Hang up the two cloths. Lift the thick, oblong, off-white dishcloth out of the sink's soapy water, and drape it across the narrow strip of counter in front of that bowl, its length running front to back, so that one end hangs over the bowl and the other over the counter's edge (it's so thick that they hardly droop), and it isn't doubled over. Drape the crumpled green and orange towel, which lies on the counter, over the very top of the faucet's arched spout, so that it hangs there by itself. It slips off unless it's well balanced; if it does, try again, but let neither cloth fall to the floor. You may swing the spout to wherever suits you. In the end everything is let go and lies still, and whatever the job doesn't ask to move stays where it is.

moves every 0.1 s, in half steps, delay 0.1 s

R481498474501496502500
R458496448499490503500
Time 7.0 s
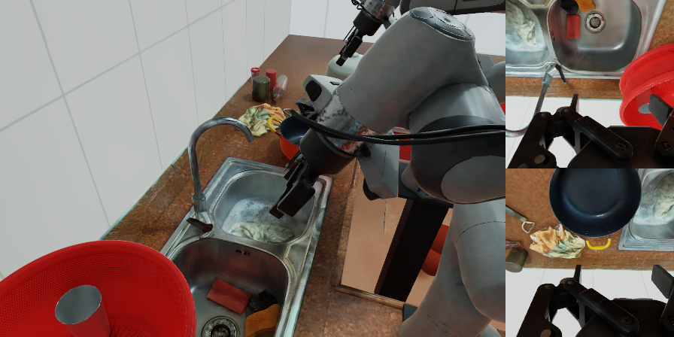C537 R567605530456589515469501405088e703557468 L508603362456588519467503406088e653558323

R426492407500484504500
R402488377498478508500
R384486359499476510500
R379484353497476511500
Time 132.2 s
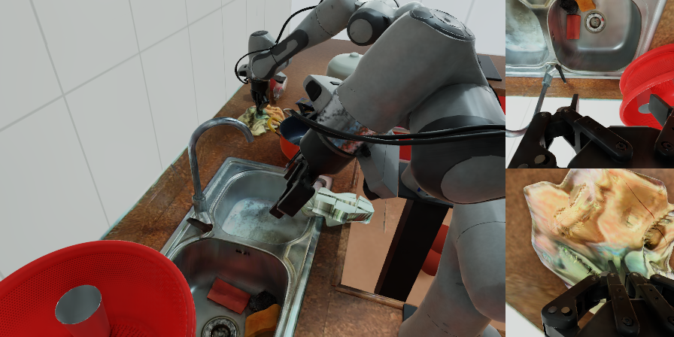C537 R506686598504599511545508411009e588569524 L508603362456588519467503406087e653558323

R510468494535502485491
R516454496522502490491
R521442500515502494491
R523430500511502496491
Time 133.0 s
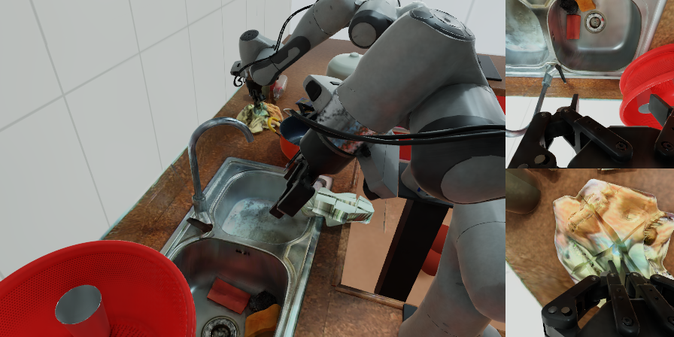C537 R503677598510594531547523415009e585566515 L508603362456588519467503406087e653558323

R524476493
R524480493
R522478494
R519478494
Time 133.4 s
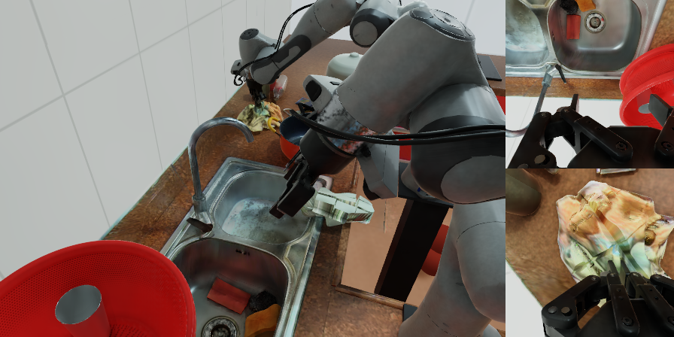C537 R504676597511594532547523415009e586565514 L508603362456588519467503406087e653558323

R512482493
R507488496
R503496498
hold
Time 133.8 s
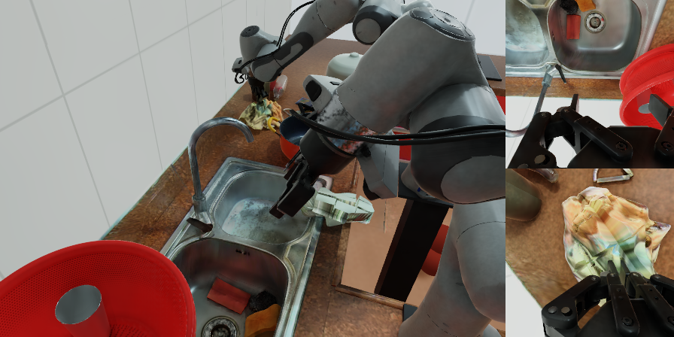C537 R506673596513594532546523414009e587563513 L508603362456588519467503406087e653558323

R499506503
R497506502
R495504503
R495502503
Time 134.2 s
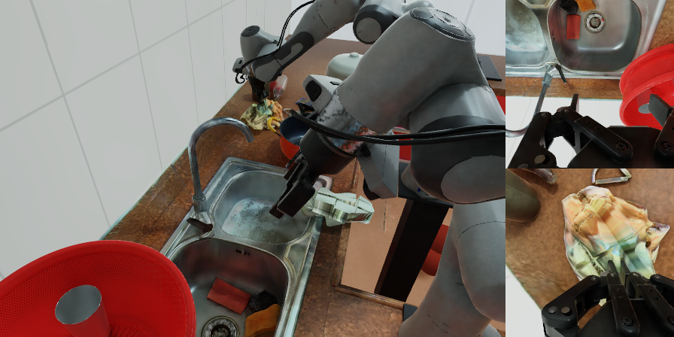C537 R507673596513594532546522414009e587562513 L508603362456588519467503406087e653558323

R493502504
R493502504
R493502504
R493502504
R495502503
R493502504
R493502504
R495502503
R495504503
R497504502
R497502502
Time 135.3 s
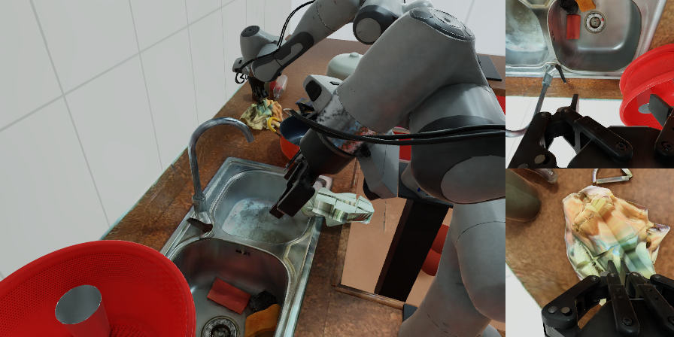C537 R507673596513594532546523414009e587563513 L508603362456588519467503406087e653558323

hold
hold
hold
hold
